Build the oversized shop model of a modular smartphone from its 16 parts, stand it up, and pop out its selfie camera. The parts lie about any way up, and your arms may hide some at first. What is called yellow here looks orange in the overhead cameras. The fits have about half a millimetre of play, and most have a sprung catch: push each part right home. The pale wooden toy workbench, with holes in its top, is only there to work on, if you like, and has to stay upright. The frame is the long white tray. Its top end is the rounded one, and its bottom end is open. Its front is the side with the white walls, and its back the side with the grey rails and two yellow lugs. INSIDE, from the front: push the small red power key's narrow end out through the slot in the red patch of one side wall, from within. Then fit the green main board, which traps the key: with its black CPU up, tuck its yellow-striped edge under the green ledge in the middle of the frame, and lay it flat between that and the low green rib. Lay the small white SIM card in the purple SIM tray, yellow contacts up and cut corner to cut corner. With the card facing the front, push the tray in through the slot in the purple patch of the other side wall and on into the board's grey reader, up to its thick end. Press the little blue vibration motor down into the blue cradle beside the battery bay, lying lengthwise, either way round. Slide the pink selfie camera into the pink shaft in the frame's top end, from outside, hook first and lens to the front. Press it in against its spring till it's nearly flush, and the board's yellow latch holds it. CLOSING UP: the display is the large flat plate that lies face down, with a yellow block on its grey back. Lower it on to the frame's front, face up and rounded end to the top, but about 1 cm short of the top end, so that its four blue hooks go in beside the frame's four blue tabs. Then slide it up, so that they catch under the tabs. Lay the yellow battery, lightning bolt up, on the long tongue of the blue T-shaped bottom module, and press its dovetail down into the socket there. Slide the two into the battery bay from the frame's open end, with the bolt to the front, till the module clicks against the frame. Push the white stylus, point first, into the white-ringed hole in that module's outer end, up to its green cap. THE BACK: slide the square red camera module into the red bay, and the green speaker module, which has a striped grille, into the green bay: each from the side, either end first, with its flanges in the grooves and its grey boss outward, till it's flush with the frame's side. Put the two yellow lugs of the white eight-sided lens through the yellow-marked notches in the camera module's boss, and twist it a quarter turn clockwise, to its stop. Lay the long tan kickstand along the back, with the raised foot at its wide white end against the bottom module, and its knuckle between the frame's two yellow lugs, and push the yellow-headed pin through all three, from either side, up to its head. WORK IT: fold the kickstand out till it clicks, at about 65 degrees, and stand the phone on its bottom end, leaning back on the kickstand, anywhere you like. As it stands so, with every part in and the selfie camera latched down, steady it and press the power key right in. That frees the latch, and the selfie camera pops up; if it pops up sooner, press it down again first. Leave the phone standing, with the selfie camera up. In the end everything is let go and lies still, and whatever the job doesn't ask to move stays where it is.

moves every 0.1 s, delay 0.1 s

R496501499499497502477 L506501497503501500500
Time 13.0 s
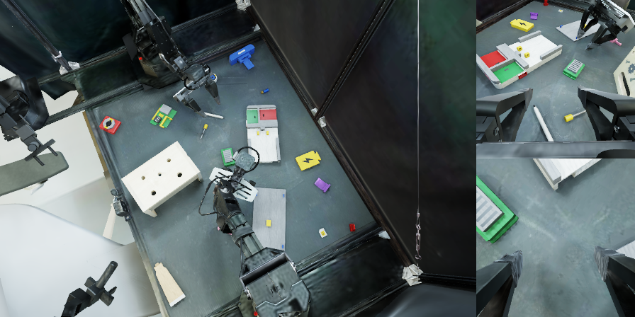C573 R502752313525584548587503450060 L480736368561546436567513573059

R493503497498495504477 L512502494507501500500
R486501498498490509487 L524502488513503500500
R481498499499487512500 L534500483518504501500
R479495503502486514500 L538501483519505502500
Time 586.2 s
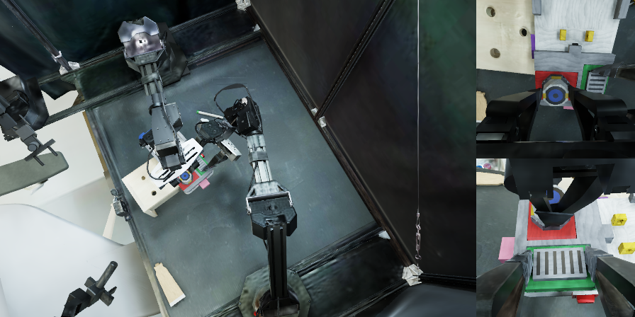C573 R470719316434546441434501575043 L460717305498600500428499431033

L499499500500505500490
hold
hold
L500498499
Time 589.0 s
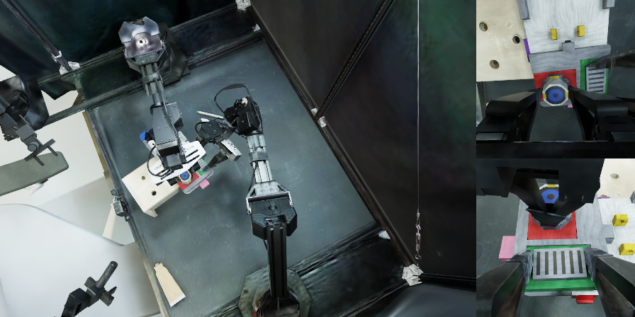C573 R470719316434546441434501575044 L460717306497600501418498442033

R504498500500500500509 L500499500499491500510
R507494501 L499498503501489500500
R517490499 L498493504501491500500
R525487498500499500500 L497489504501494500500
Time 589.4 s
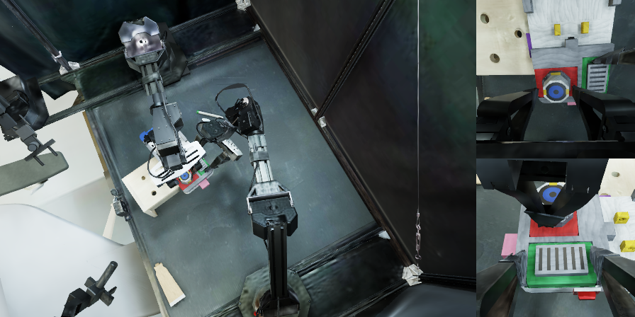C573 R472719317434546441434502575053 L460716305498600499421498438044

R529487487502496499500 L495486507501493501500
R532487477504494498500 L492483510501492501500
R532489472503494498500 L490482512501492501500
R524492467503494497500 L485483520500489500500
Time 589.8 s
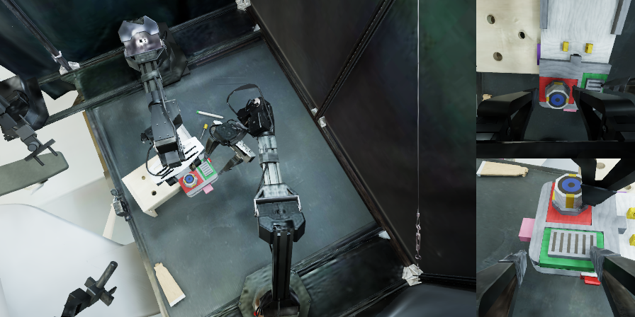C573 R482717313437548439431502572054 L460713306498600500425498434044

R516495461504492497500 L480488527500485500500
R509495463504492497500 L480492527501485500500
R496498463504491497500 L483495527501485501491
R485500462505490497500 L488498528501484502491
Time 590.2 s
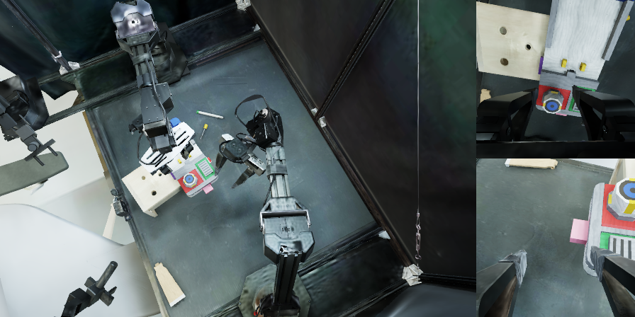C573 R490716302444554437426502567054 L455708313498600498434497425042

R478501461506488496500 L490499528501484503494
R475502460506486496500 L495500527501483504500
R474503460506484497500 L501499526501482505500
R478503466505486498500 L504500523501483505500
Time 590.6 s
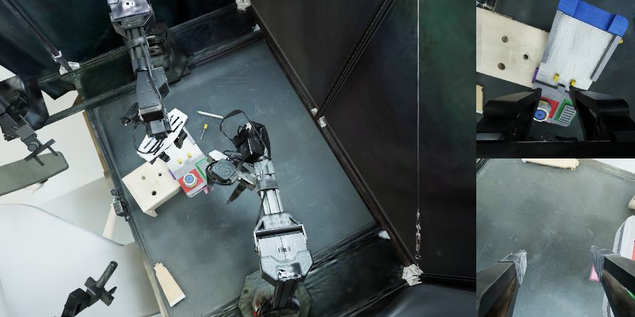C573 R484717290455561435418501557054 L453706320496600496447495415035

R477504466505484498500 L506502524501482506500
R477506465506482498500 L505502525501480506500
R481504472504486499500 L503502520501485505500
R480505473505485499500 L504504522501483506500
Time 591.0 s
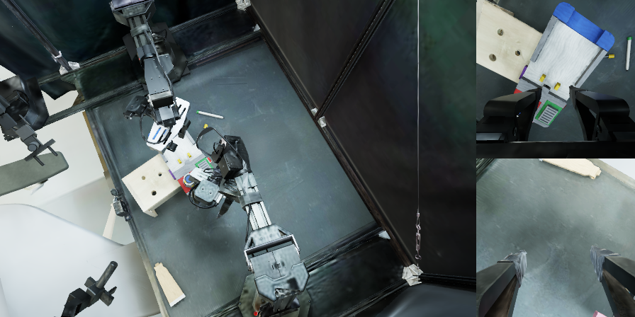C573 R477719280469567433409500541054 L456705326492599494463491408035

R479507471506483499500 L505506525501479507500
R474510466506479499500 L507508529501475508500
R471511465506477499500 L507510529500475509500
R472513467506477499500 L506513528500475509500
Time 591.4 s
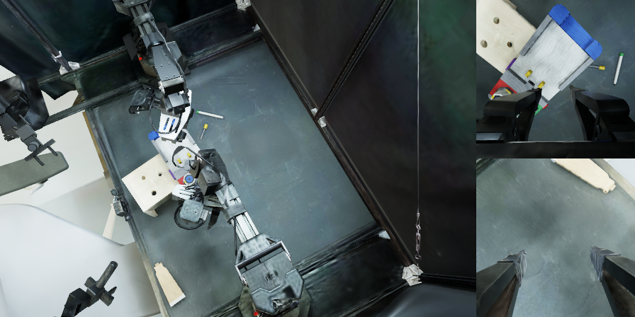C573 R470721272484573434403499522054 L459705334487599490484488402035

R472514469506477499500 L506515527501475508500
R472515470506477500500 L505518526501475508500
R472517471506478500500 L504519526501475508500
R470518473506477500500 L504522525501475509500
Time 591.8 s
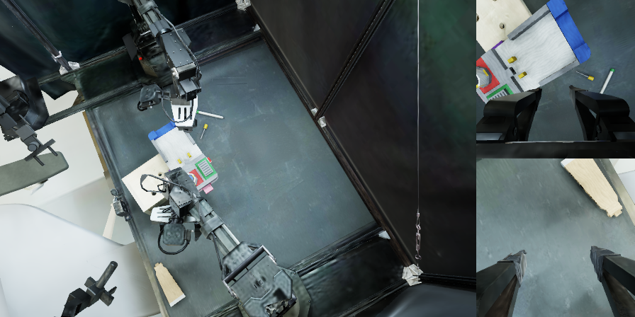C573 R460726262501579439400498496054 L463708341484597484511485402035

R468519474506477501500 L504524524501476509500
R477513482504484501500 L501518516502483507500
R477513482504485501500 L500518515502484507500
R473515481505483501500 L499521517502482507500
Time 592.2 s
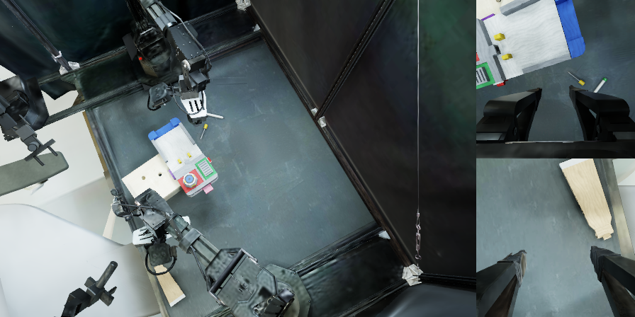C573 R451731255514583446404499474054 L466713347482596478533485407035

R478513483504486501500 L499518514502484506500
R476514480504484502500 L500520515501483506500
R472517481505483502500 L500524517501480508500
R477514482504486501500 L500521516502482507500
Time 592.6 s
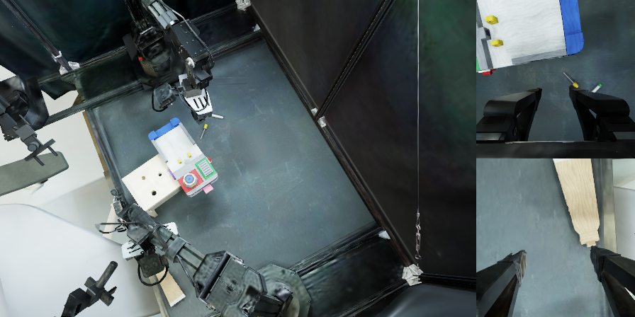C573 R444736251520586454409499458054 L467718351482595475547486413035

R482517479502488501500 L501523517502481508500
R486522480502489502500 L500528519502478508500
R492521483502492501500 L502532521502475509500
R498517484500495500500 L503534523502474509500
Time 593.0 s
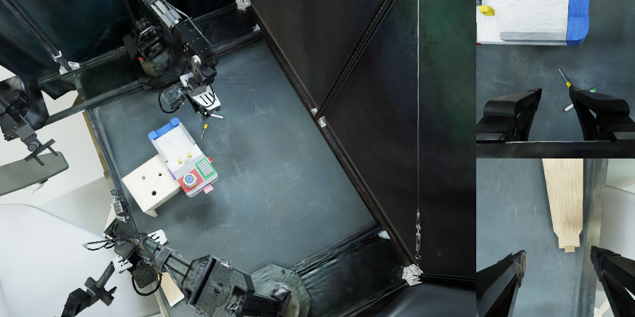C573 R438742246524589461415499447054 L470725356483594470565488425035

R502511488499497499500 L502534522502474509500
R502506491 L501534521502474509500
R501504492 L499534520502475509500
R501503492 L498531518502478508500
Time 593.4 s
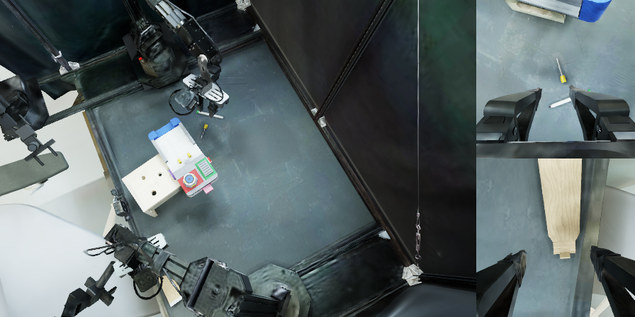C573 R437745244524589462416499446054 L474734363486593466583492445035

R502503491 L496525514503483507500
R502502491 L494524508503488507500
R501503492 L493523506502491506500
R501502492 L492522505502492506500
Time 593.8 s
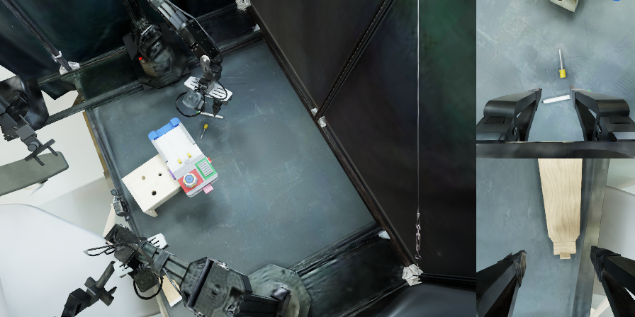C573 R437745244524589462416499446054 L475740365489593464591494458035

R501502492 L492520505503492506500
R501503492 L491519505503493506500
R502502492 L491516505502494506500
R501502492 L490516503502495506500
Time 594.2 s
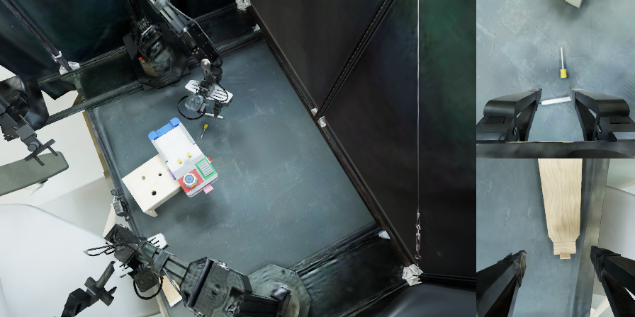C573 R437745244524589462416499446054 L476744366490593464592495462035

R501502493 L490516503502496506500
R501502492 L490517503503496505500
R501502492 L490514503503496505500
R501502492 L490511503502496505500
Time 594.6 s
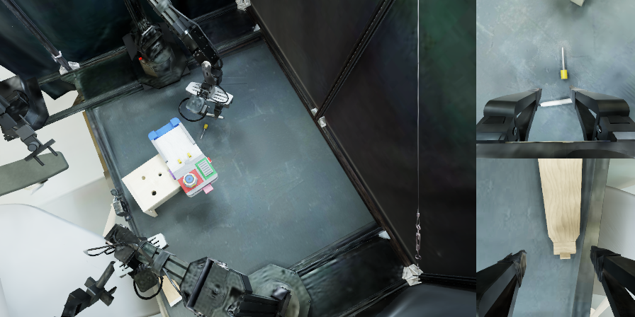C573 R437745244524589462416499446054 L476746365490593464593495463035

R501502492 L489510504502497505500
R501502492 L489509504502497505500
R501502492 L489509504503497505500
R501502492 L489509504503497505500
R501502493 L489510504503497505500
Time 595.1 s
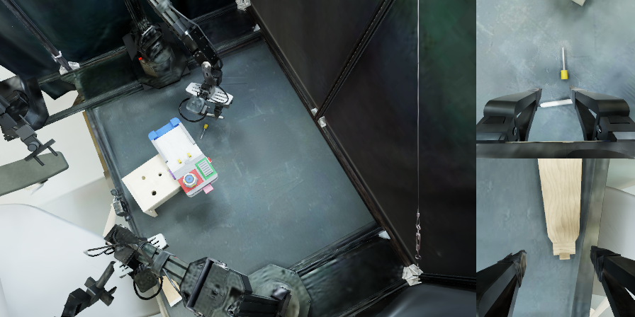C573 R437745244524589462416499445054 L476746365490593463593495464035

R501502495 L489510504502497505500
R501501496 L489510504502497505500
R501500496 L488509504502497506500
R501501496 L489509504503497505500
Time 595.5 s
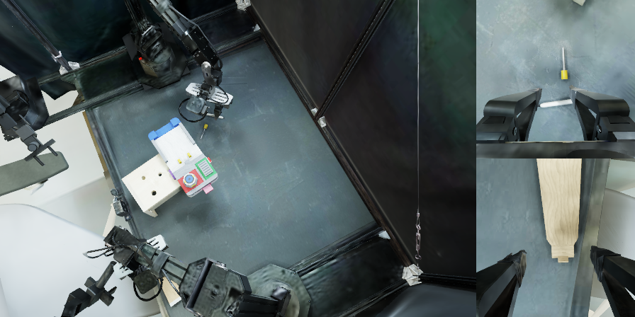C573 R437745243525589462417500444054 L476746365491593463593495464035

R501500496 L490509505503497505500
R501500496 L490509504503497505500
R501500496 L489509504502497505500
R501501497 L490509504502497506500
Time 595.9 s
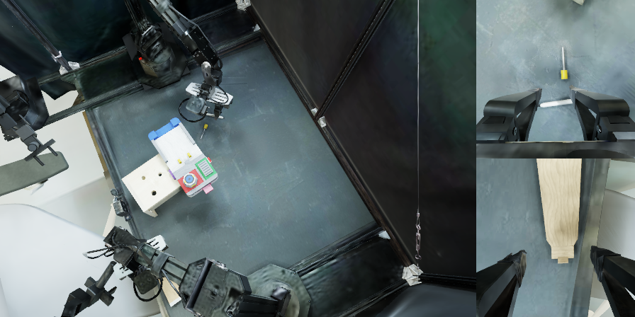C573 R438745243525589462417500444054 L476747365491593463593495464035

R501500498 L489509504502497506500
L490509504503497505500
L491508504503497505500
L491508504503497505500
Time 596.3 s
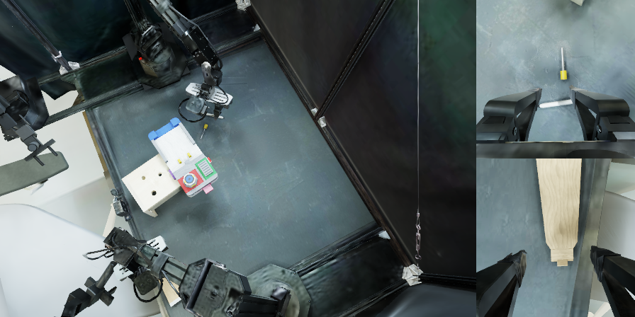C573 R438746242526589462417500444054 L475747365490593464593496463035

L491507503502497505500
L492507503502496504500
L491507503502496504500
L491507503502496505500
L491507503502497505500
L490507503502497505500
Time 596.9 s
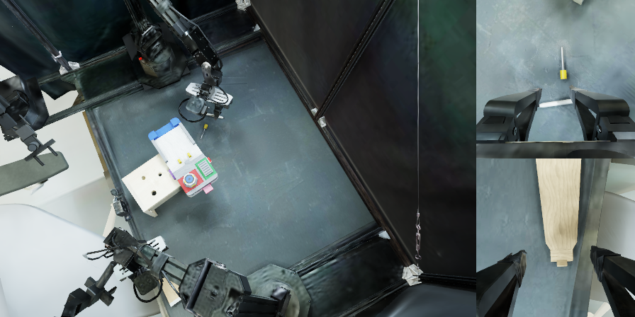C573 R438746242526589462417500444054 L475747365490593464593496463035

L491507504502496505500
L491507503502497505500
L491507504502496505500
L491507503502496505500
R501506498 L490511502502496505500
R502511494 L489514501502496504500
R503519490 L486519500502496505500
R503521489 L483523500502496505500
R503520490 L483523500502496505500
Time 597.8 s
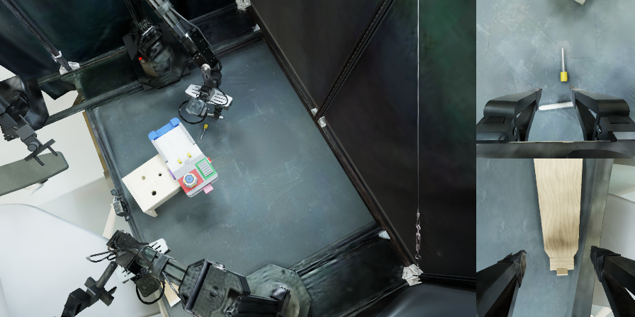C573 R439750240526589462417500444054 L475749364491593463593495464035

R503516493 L485519501503496505500
R502513494 L485518502503496505500
R501511495 L486517503503497505500
R502511495 L486517503503497506500
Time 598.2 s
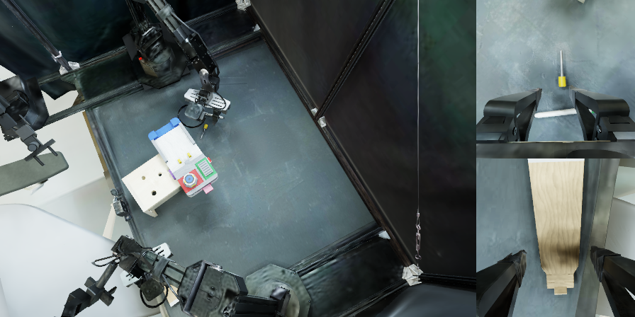C573 R440755238526589462417500444054 L474753363491593463594495465035

R502510496 L487516503502496506500
R501508496 L487515503502497505500
R502507497 L487516503503497504500
R501505498 L487515503503497505500
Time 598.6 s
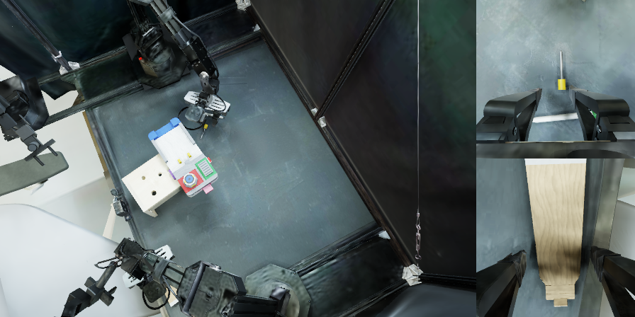C573 R440757236526589462417500444054 L473755362491592463594496466035

R501504499 L487513504503497505500
R500503499 L487512505503497505500
R500502499 L488510505502497505500
L487510505503498505500
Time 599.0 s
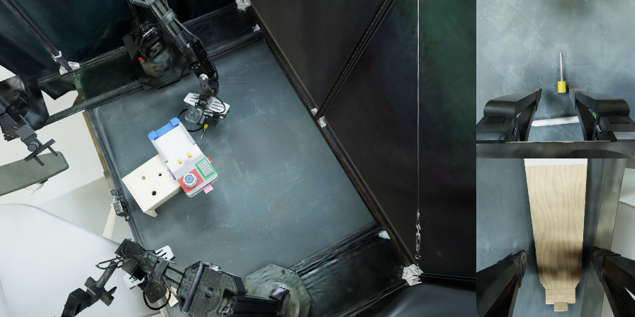C573 R441758236526589462417500444054 L473757362491593463594495466035

L488509506503497505500
L488509506503497505500
L489508505502497505500
L488509506503497505500
L489509506503497505500
L489509507503497505500
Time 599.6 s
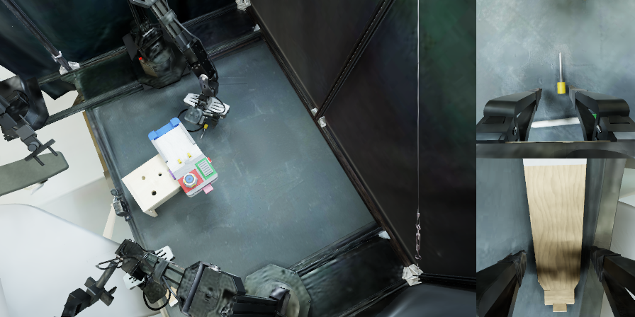C573 R440758236526589462417500444054 L473757362491592463594496466035

L488509506503497505500
L490508505503497505500
L488509506503497505500
L489508506503497505500
L490507505502497504500
L489508505502497505500
L489507505502497505500
L489507506503497505500
L490508506503497504500
L490508506503497504500
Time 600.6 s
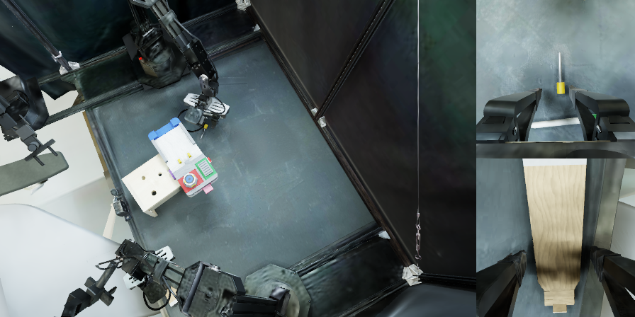C573 R441759236526589462417500444054 L473757362490592463594496465035

L489508506502497505500
L489508506502496505500
L489507505503496505500
L489508506503497505500
